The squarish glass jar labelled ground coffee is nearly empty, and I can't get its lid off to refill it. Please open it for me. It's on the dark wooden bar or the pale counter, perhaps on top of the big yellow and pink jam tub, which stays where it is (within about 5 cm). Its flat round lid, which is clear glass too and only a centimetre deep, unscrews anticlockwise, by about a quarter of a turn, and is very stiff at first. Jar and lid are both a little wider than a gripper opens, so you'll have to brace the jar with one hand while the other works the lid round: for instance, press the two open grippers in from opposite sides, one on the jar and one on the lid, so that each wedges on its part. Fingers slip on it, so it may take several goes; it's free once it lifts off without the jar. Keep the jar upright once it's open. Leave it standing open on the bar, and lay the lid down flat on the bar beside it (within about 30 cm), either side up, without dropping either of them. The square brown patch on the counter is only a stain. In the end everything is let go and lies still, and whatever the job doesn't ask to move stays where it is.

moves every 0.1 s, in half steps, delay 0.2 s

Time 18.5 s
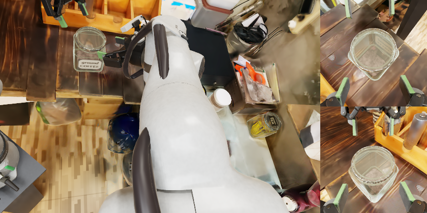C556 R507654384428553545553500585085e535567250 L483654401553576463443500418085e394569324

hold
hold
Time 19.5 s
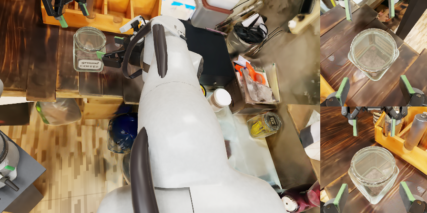C556 R507657385428553545553500585085e534569252 L483655400553576463443500418085e394569324

R492544506 L514518495
R491538507 L512516493
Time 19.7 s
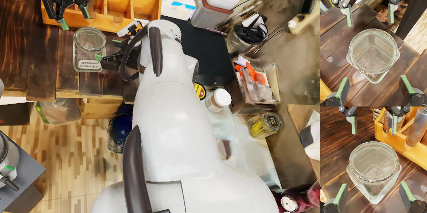C556 R505664385428552546553500585085e533571254 L485657399552576462442500419085e394570325

R489536509500502500500 L513518490501502502500
R481540512 L521518484
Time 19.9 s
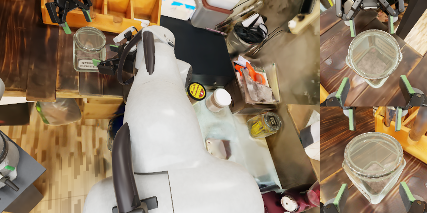C556 R505667386428552546554500584085e532573256 L486659399552576462442500419085e394570326

R477524516 L523510487
R477494516 L514502489
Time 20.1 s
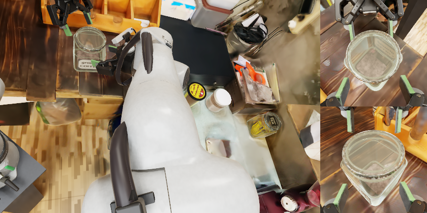C556 R503673386429553546554500584085e531576257 L489661397551577462441500420085e394570326

R485494507 L510502490
R484500499 L510502490
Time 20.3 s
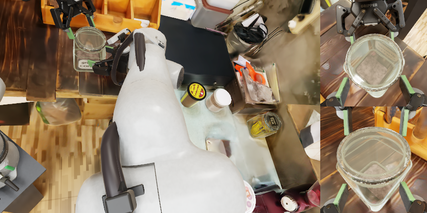C556 R501672389429553546554500584085e530577258 L490661396551577462441499420085e394570326

R479498499 L513504487
R479498499 L512504486499494498500
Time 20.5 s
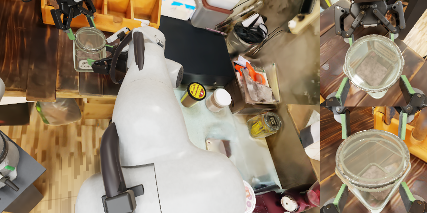C556 R501672389429553546554500584086e530577258 L490661396551577462441500419085e394570326

R478498497 L513504485499488498500
R478498497 L512502483499482498500
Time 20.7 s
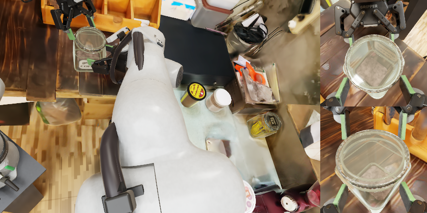C556 R500672389429553547555500584086e529577258 L490661396552577463442500419086e394570325

R478498497 L512502483499482498500
R479498499 L512502483499482498500
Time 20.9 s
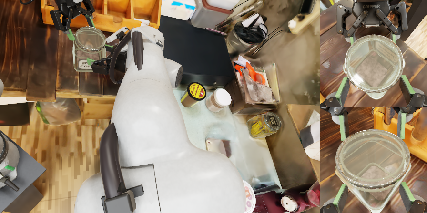C556 R500672389429553547555500584086e529577258 L490661395554577467447500415086e393569323

R480498498 L513502485499482498500
R480498498 L515502483497480500500
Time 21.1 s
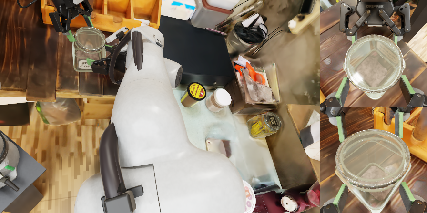C556 R500672388429553547555500584086e529577258 L489661395556577470453501412086e392569320

R479498496 L515502483497482500500
R479498496500506500500 L513502485497478500500
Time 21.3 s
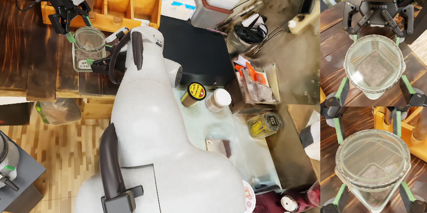C556 R500672389429553547555500584086e529577258 L489661395558577474459501409086e391568317

R481498495500512500500 L511502484498474501500
R481498492500520500500 L508502484501472504500
